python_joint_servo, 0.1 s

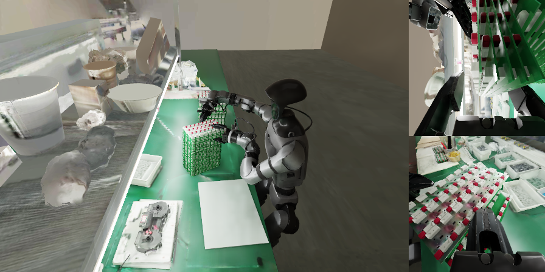R joints -57 -76 28 34 52 18 81, 340 -226 264, 39 79 -46, 89 -46 -3, 0. L joints -59 -3 -80 -9 92 71 -50, 281 -147 253, 86 -51 -2, -1 3 -100, 60. Camera 319 803 821, 0 -85 -53, -100 0 -1
right.servo_j([-0.995, -1.334, 0.494, 0.587, 0.910, 0.306, 1.407])
right.gripper.move(0.000)
left.servo_j([-1.038, -0.050, -1.399, -0.154, 1.613, 1.235, -0.873])
left.gripper.move(0.060)

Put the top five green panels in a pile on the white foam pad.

right.servo_j([-0.969, -1.369, 0.481, 0.508, 0.938, 0.344, 1.336])
left.servo_j([-1.029, -0.042, -1.399, -0.160, 1.626, 1.247, -0.870])
left.gripper.move(0.059)
